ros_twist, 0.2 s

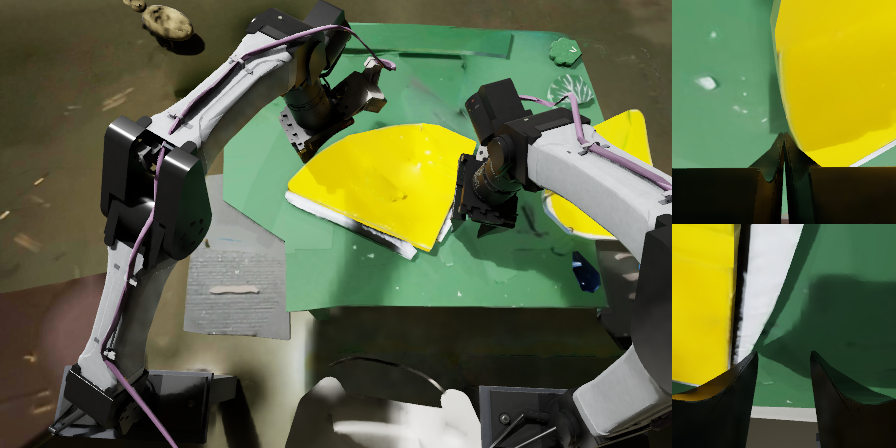R 281 -183 15, 2 8 -100, -15 -98 -9, 39. L 395 77 17, -10 -19 -98, -87 -46 18, 0. Camera 66 -12 739, 28 5 -96, 4 -100 -4

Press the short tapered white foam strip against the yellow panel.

right_twist: {linear: {x: 0.000, y: 0.000, z: 0.000}, angular: {x: -0.02, y: 0.00, z: 0.00}}
right_gripper: {position: 0.040}
left_twist: {linear: {x: 0.001, y: 0.001, z: 0.005}, angular: {x: -0.03, y: -0.01, z: 0.00}}
left_gripper: {position: 0.000}
